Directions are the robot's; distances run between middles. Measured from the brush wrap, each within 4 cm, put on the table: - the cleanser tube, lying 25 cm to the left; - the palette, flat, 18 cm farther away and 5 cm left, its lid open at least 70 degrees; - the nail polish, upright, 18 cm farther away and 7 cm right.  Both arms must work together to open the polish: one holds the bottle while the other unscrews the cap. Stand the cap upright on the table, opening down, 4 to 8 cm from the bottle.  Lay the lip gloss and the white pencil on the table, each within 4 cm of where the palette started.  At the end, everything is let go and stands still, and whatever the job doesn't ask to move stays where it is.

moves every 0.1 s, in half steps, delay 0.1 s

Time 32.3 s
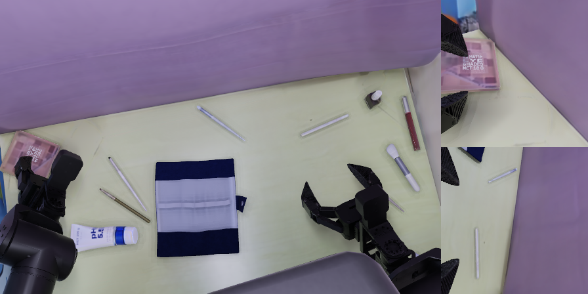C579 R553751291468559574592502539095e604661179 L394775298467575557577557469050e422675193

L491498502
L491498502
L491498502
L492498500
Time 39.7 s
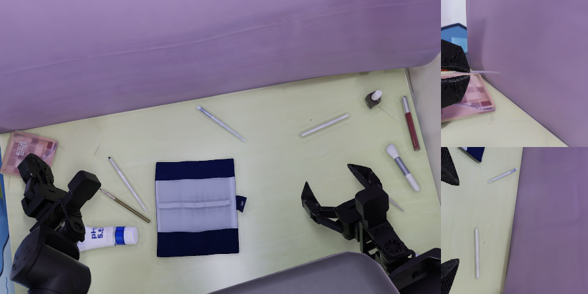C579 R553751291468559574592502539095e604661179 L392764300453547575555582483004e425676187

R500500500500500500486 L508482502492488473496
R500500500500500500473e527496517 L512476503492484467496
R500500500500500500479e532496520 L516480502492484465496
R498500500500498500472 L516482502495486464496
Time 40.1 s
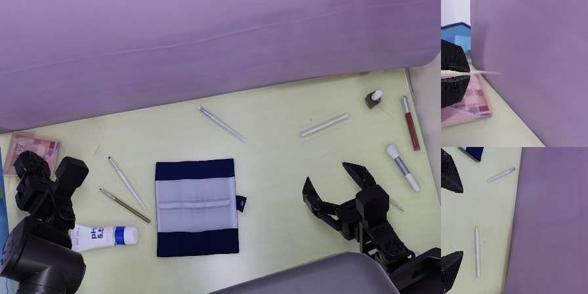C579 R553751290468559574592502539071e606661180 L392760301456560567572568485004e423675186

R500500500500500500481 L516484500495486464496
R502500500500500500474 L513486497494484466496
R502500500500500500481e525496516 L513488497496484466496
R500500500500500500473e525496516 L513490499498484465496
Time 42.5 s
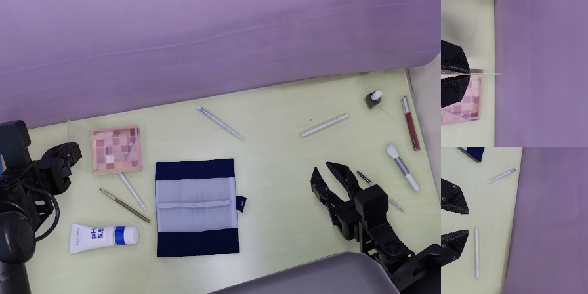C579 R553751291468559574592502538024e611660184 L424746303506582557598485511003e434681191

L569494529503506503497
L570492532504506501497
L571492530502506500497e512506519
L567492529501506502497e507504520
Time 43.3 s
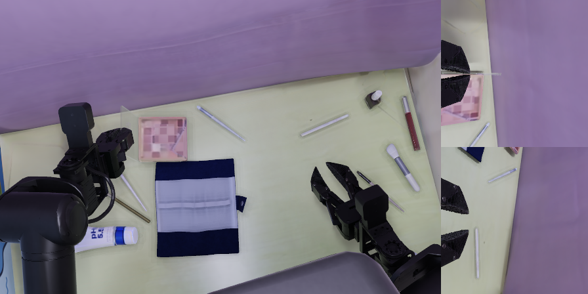C579 R553751291468559574592502538024e611660184 L450748310511582556599485503003e440684197

L514506512e491498504
L503510511e487496503
L498514508
L500510508
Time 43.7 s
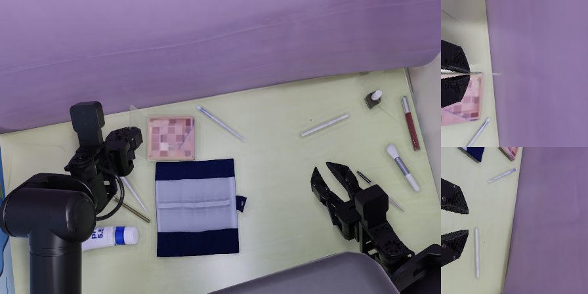C579 R553751291468559574592502538024e611660184 L452751311512582556599484502003e440684198

L500508508
L500504508
L500504508
L500506508
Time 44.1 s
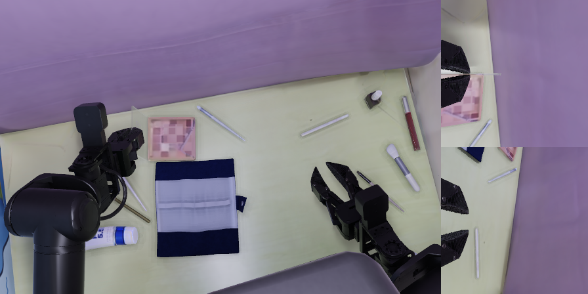C579 R553751291468559574592502538024e611660184 L452753312511582557599485502003e440684198

L499506506e487496501
L498506501501498502525e486496499
L494504499499500504525
L496502499500500502521
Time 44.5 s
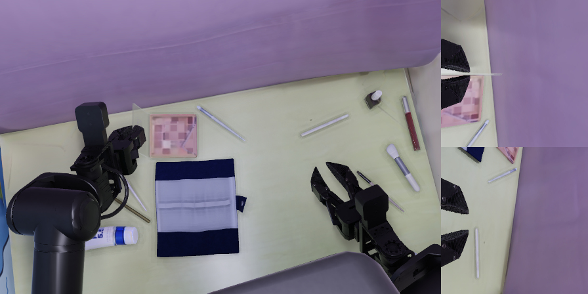C579 R553751291468559574592502538024e611660184 L453755312511582557599485502018e439683198

L495496503502498500509
L495494505
L497496503
L500496502
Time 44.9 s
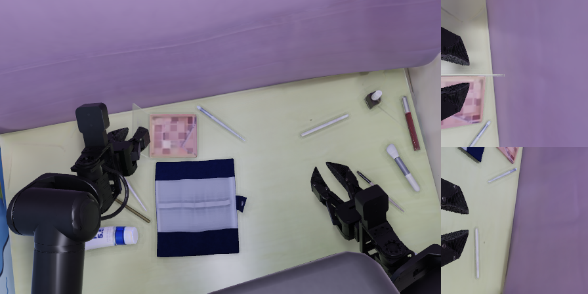C579 R553751291468559574592502538024e611660184 L453755312511581557599485503026e438683198

hold
hold
hold
hold
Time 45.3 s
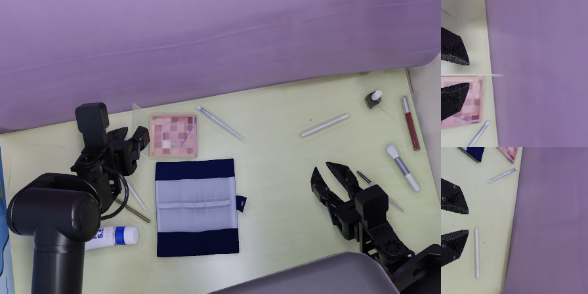C579 R553751291468559574592502538024e611661184 L452754312510581557599485503026e438683198

hold
R499500504500498500500e501502502
R492496515504492499500e500506508
R487492530511486499500e496514516
R480488547516480496500e494522523
R476486556518472492500e490530533
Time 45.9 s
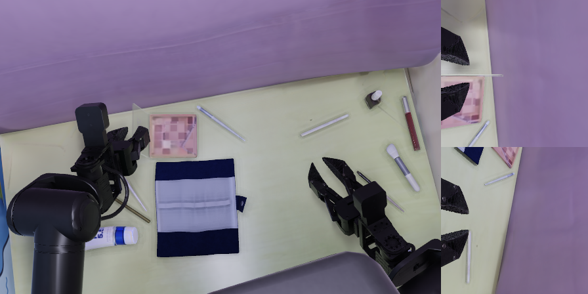C579 R550750295461555574588498547024e611663187 L453754312510581557599485503026e438683198

R468484564521466491500e488534540
R467488568521464489500e486538548
R465492568522458487500e482540555
R466498564521454482500e481540561
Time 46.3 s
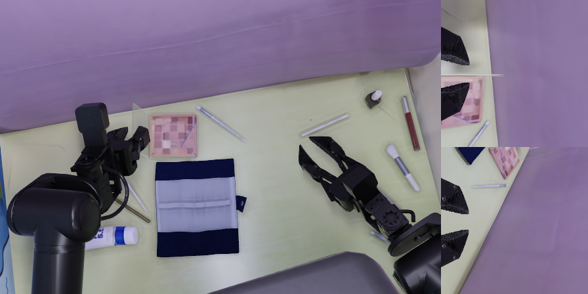C579 R542748306444549567570484569024e608669196 L453754312510581557599485503026e438683198

R473508559516454475500e479538567
R480516555513452472500e478536573
R491524551510452469500e476534579
R509534548505454464500e476528583
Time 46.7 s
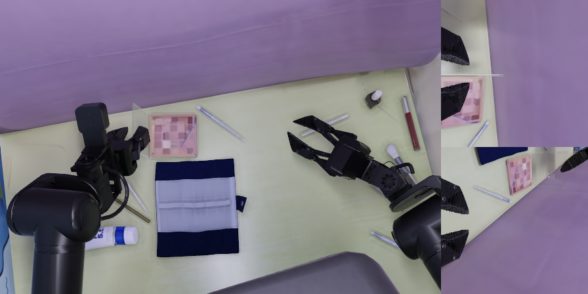C579 R538753314433556549536467587024e605676209 L453754312510581557599485503026e438683198

R522538545499456463500e475524584
R537540542496458460500e475518584
R550538539492462459500e475514584
R562532534487468460500e476508581
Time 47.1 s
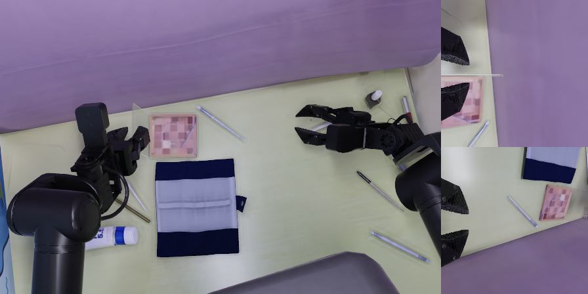C579 R545763318441577524495467594024e600680225 L453754312510581557599485503026e438683198

R569524529485472459500e477502575
R572516526485476461500e478498571
R570506524484480465500e480496565
R567500519485484469500e482494557
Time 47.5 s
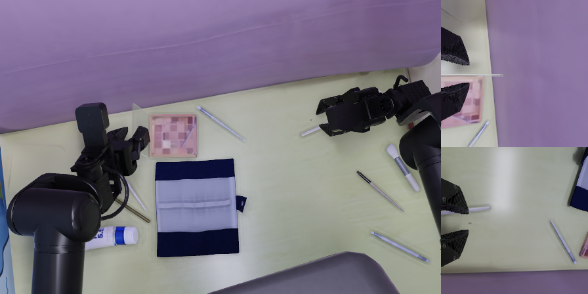C579 R561768321464593504469485594024e597680238 L453754312510581557599485503026e438683198

R560494517486488474500e486492548
R549492512487492478500e488494538
R535492509492494484500e491494529
R517494506496498491500e494498515
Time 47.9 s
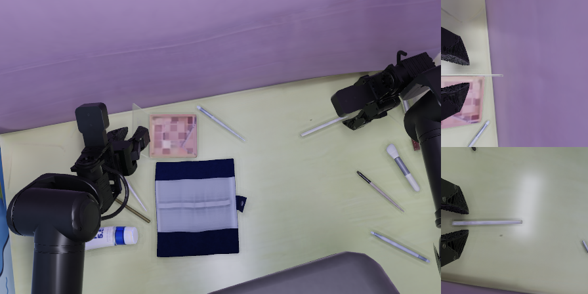C579 R572767323480598493461499592024e594679246 L453754312510581557599485503026e438683198

R506498501e497500505
hold
hold
hold
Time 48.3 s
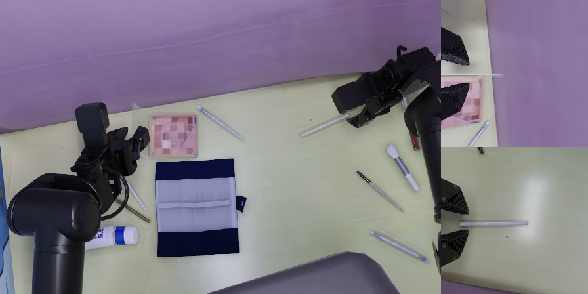C579 R573767323481598492461500592024e594679248 L453754312510581557599485503026e438683198

hold
R498518501
R499534504498498501500
R498526501
R501520504
R501522506
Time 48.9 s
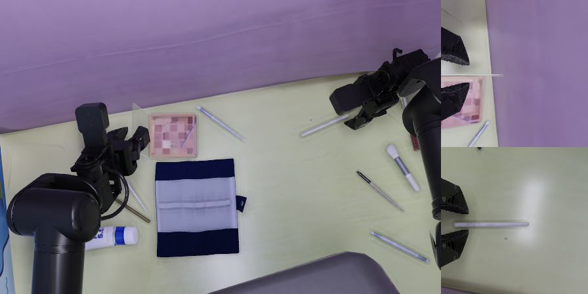C579 R572772323480598491461500592024e593678251 L453754312510581557599485503026e438683198

R501522502
R501516504
R501508504
R501508502e510494509
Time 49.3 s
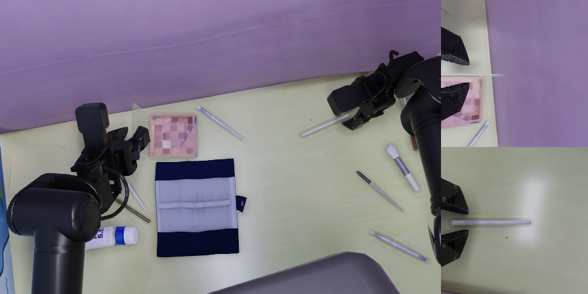C579 R572776323480598491460501592024e592677253 L453754312510581557599485503026e438683198

R501512502e510492509
R508514500
R504508501
R501506502
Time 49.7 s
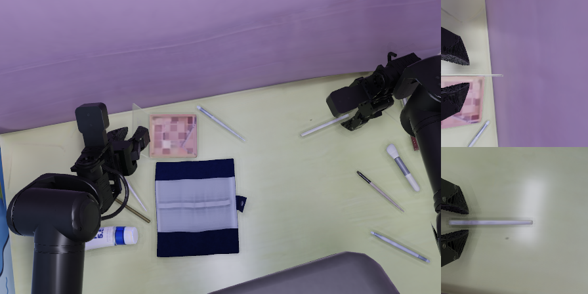C579 R572778324480598491460501592024e593676255 L453754312510581557599485503026e438683198

R501506502
R502506500
hold
hold
